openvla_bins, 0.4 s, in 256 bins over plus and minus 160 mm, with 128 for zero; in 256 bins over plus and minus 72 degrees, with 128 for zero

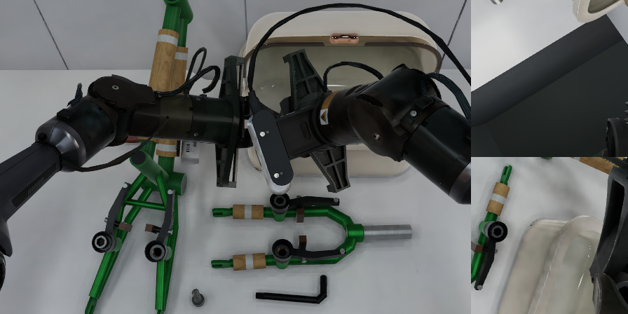R 69 -39 667, -31 2 95, -33 -94 -9, 20. L 59 -39 694, 91 8 41, 6 -100 5, 11. Camera 852, -5 -54 -84

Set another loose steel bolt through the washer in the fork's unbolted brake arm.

128 128 128 128 128 128 0 127 128 130 127 127 128 87
